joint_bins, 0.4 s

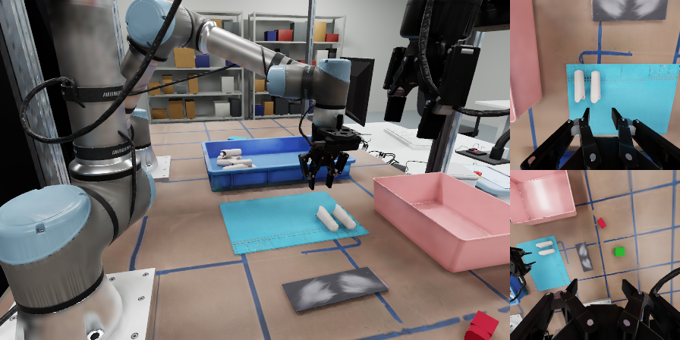R joints 65 -89 86 -83 -91 -13, 496 -461 350, -7 1 -100, -21 -98 0, 87. L joints -121 -128 -72 -71 92 57, 552 -111 106, -1 3 -100, -100 -3 1, 47. Camera 213 -791 448, 20 90 -37, 98 -22 1

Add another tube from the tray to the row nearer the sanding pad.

128 128 128 128 128 128 254 128 127 129 127 128 128 151
